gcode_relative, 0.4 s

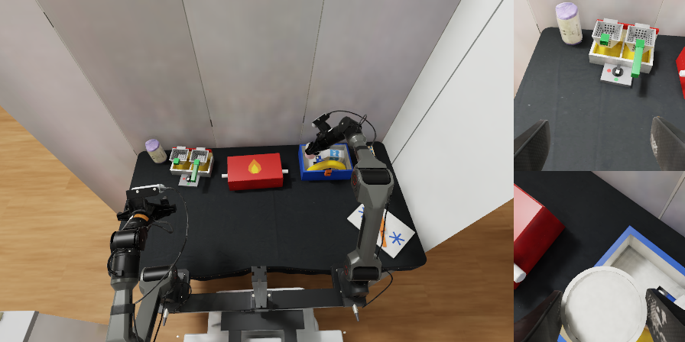R 504 -233 142, 29 41 -86, 67 -74 -12, 55. L 203 329 283, 79 9 -61, 12 -99 1, 71. Camera -199 -4 1042, 55 1 -83, -3 -100 -3

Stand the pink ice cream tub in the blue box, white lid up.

T1 G91 G1 X9.1 Y-6.9 Z-9.2 A-2.4 B-2.0 C1.6 S14.4
T2 G91 G1 X0.0 Y-0.4 Z-0.1 A-0.3 B-0.4 C0.1 S73.0
